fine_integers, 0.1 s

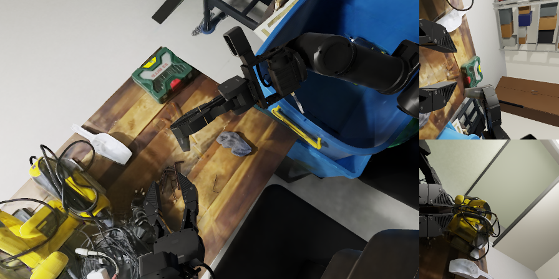R 445 -84 255, 43 88 -20, 54 -42 -73, 12. L 399 19 222, 73 -59 -36, -59 -80 10, 52. Camera 282 27 764, 18 -25 -95, -82 -58 0
44518,-8387,25534,-18349,-2591,-8414,1163,39897,1933,22161,21898,-6418,14526,5189

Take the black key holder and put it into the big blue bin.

43447,-13439,25339,-19509,-2224,-8809,0,40447,7194,23256,22402,-5429,15961,5154
